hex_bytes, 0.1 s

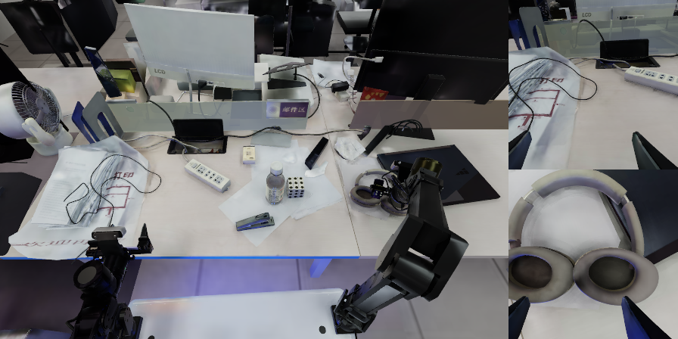R 437 693 426, 16 87 46, 94 1 -34, 78. L -388 662 307, -8 15 99, 99 8 7, 88. Camera 794, -2 79 62, 100 2 0

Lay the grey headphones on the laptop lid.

7CE7DA7ED7F8806805168800800800800800800000
